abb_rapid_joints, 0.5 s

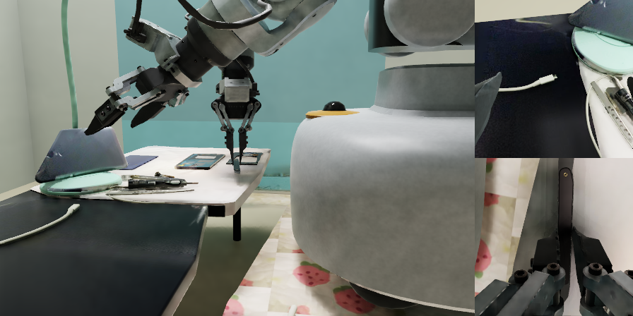R joints 27 80 -112 101 71 -31 2, 276 7 30, -3 17 -98, 98 19 0, 11. L joints 88 -73 -27 -114 -14 28 -1, 413 219 112, 79 -11 -61, -16 -99 -2, 92. Camera 159 710 169, 16 -97 -18, -99 -16 -1
T_ROB_R: MoveAbsJ [26.7,80.3,-111.5,101.0,70.8,-30.7,2.4], vmax, fine, tool0;
T_ROB_R: g_MoveTo 10.8;
T_ROB_L: MoveAbsJ [88.0,-73.2,-27.1,-114.0,-13.6,28.5,-1.5], vmax, fine, tool0;
T_ROB_L: g_MoveTo 92.2;

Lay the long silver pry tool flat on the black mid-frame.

T_ROB_R: MoveAbsJ [27.8,78.8,-111.7,102.5,70.8,-30.6,2.6], vmax, fine, tool0;
T_ROB_R: g_MoveTo 0.0;
